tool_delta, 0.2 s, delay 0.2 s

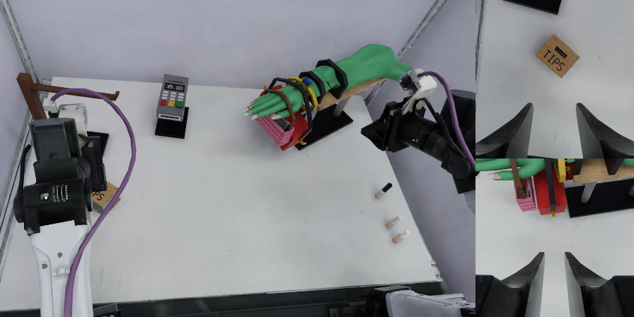R 394 515 498, -39 44 81, 90 -2 44, 22. L -195 616 370, -19 65 74, 97 -1 25, 46. Camera 859, 15 80 58, 98 -18 0

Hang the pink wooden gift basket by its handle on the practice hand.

R489500507501495501499 L500500500500500500499
